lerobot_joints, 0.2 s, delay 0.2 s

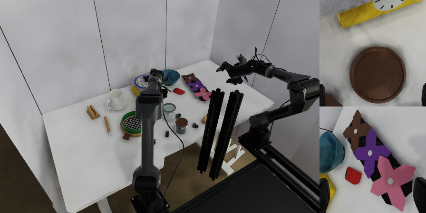R joints -10 57 -37 16 26 40, 296 -332 182, 77 0 -64, -56 -49 -67, 78. L joints -36 124 -107 12 58 -24, 436 29 66, 33 -8 -94, -28 -96 -2, 89. Camera -393 497 848, 64 -40 -66, -53 -85 0
{"right_j1.pos": -10.2, "right_j2.pos": 56.5, "right_j3.pos": -37.4, "right_j4.pos": 16.3, "right_j5.pos": 25.7, "right_j6.pos": 40.1, "right_grip.pos": 78, "left_j1.pos": -36.4, "left_j2.pos": 124.3, "left_j3.pos": -107.0, "left_j4.pos": 11.6, "left_j5.pos": 58.2, "left_j6.pos": -24.2, "left_grip.pos": 89}

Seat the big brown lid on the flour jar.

{"right_j1.pos": -10.2, "right_j2.pos": 56.5, "right_j3.pos": -37.4, "right_j4.pos": 16.3, "right_j5.pos": 25.7, "right_j6.pos": 40.1, "right_grip.pos": 78, "left_j1.pos": -36.5, "left_j2.pos": 124.7, "left_j3.pos": -106.9, "left_j4.pos": 11.3, "left_j5.pos": 57.4, "left_j6.pos": -24.5, "left_grip.pos": 89}
